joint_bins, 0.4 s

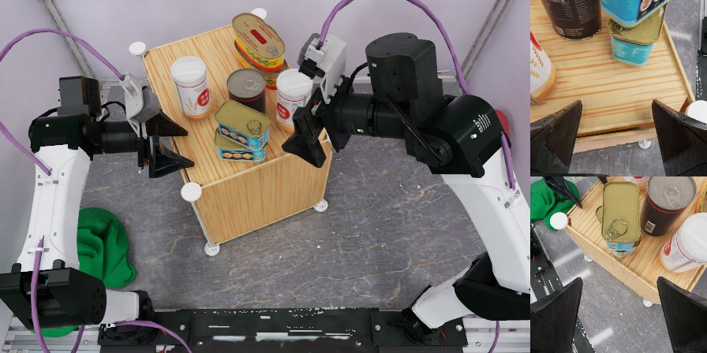R joints 42 86 125 -66 -17 -8, 231 -35 450, 44 79 -43, 87 -48 0, 74. L joints 5 78 86 -66 71 57, 283 179 327, 24 -93 -28, -96 -26 3, 72. Camera -156 1 961, 50 3 -86, 1 -100 -3

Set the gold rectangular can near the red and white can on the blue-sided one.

128 129 131 126 128 128 224 129 129 129 125 129 131 218
